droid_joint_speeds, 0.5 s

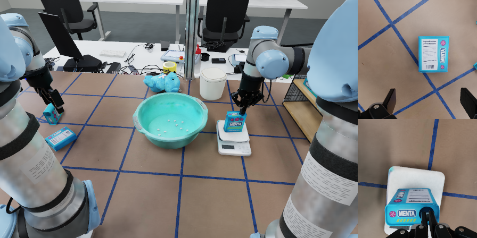R joints 90 -77 104 -117 -90 -9, 550 -243 147, 0 0 -100, 15 -99 0, 8. L joints -58 -88 -115 -67 89 244, 450 493 184, 0 0 -100, 54 84 0, 87. Camera -111 -18 674, 74 5 -67, 7 -100 1

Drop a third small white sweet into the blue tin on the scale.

[0.06, 0.00, -0.06, 0.07, 0.00, 0.08, 0.76, 0.00, 0.00, 0.00, 0.00, 0.00, 0.00, 0.00]
